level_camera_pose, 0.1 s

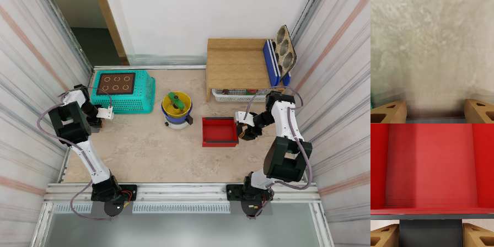R 238 811 407, -57 82 1, 3 1 100, 44. L -462 947 538, 11 99 3, 0 3 -100, 44. Camera 960, -1 88 48, 100 1 0
R560703352443582501503501600044 L385737384511599503500503400044

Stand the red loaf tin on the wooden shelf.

R559703352443582501503502600000 L383736385509600504500504400044
